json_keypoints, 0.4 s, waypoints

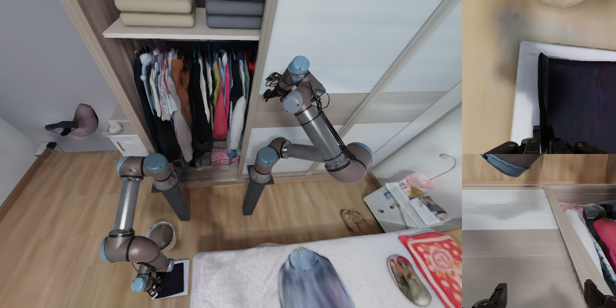R 260 -376 1186, 48 2 -88, -1 100 2, 88. L -524 494 123, 1 -3 -100, 9 -100 3, 9. Camera -560 -10 1753, 60 -10 -79, -10 -99 5
{"right": {"points": [202.2, -378.2, 1291.6, 260.6, -429.7, 1185.5, 259.6, -322.1, 1187.4]}, "left": {"points": [-525.2, 498.0, 243.3, -523.0, 479.4, 123.8, -525.6, 508.4, 122.8]}}

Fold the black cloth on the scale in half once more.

{"left": {"points": [-524.9, 472.2, 258.6, -522.8, 451.6, 140.0, -524.6, 471.5, 138.2]}}
